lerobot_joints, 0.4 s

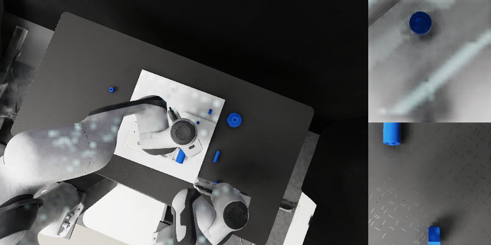R joints 29 2 -40 -172 14 173 19, 291 -331 68, 0 1 -100, 1 -100 -1, 49. L joints -14 37 -25 -117 30 148 25, 448 -128 48, 1 0 -100, -65 -76 0, 15. Camera 448 -132 910, 4 2 -100, 35 -94 0
{"right_j1.pos": 28.5, "right_j2.pos": 1.8, "right_j3.pos": -40.1, "right_j4.pos": -171.9, "right_j5.pos": 14.3, "right_j6.pos": 173.0, "right_j7.pos": 19.0, "right_grip.pos": 63, "left_j1.pos": -14.0, "left_j2.pos": 36.9, "left_j3.pos": -25.4, "left_j4.pos": -117.1, "left_j5.pos": 30.1, "left_j6.pos": 148.2, "left_j7.pos": 24.8, "left_grip.pos": 19}

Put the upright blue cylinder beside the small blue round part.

{"right_j1.pos": 28.6, "right_j2.pos": 2.5, "right_j3.pos": -39.9, "right_j4.pos": -171.5, "right_j5.pos": 14.5, "right_j6.pos": 173.1, "right_j7.pos": 19.0, "right_grip.pos": 64, "left_j1.pos": -4.7, "left_j2.pos": 27.9, "left_j3.pos": -30.2, "left_j4.pos": -126.0, "left_j5.pos": 26.1, "left_j6.pos": 148.1, "left_j7.pos": 30.8, "left_grip.pos": 0}
